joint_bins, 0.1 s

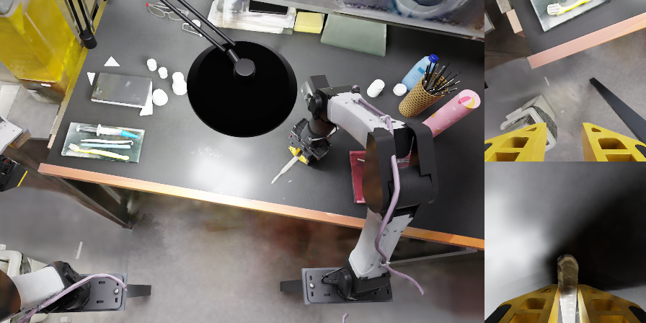R joints 10 118 77 -55 -8 56, 335 -225 13, -12 13 -98, -72 -69 -1, 12. L joints 32 81 70 -72 14 62, 240 415 169, 22 -14 -97, -50 -86 1, 23. Camera 1 -1 873, 34 -7 -94, -3 -100 7

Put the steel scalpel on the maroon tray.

127 122 130 122 128 127 23 128 128 128 128 128 128 62
